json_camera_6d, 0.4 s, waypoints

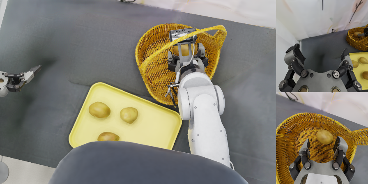R 138 -121 995, -5 -60 80, 99 -14 -4, 83. L -299 -97 832, 44 -79 42, 89 45 -7, 121. Camera 1034, 0 -17 -99
{"right": {"position": [0.138, -0.121, 0.995], "rotation": [-0.130, -0.786, -0.604, 0.990, -0.136, -0.037], "gripper": 0.083}, "left": {"position": [-0.299, -0.097, 0.832], "rotation": [0.130, -0.408, -0.904, 0.890, 0.449, -0.074], "gripper": 0.121}}

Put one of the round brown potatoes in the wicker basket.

{"right": {"position": [0.134, -0.080, 0.959], "rotation": [-0.185, -0.754, -0.630, 0.970, -0.244, 0.007], "gripper": 0.083}, "left": {"position": [-0.299, -0.097, 0.832], "rotation": [0.130, -0.408, -0.904, 0.890, 0.449, -0.074], "gripper": 0.121}}
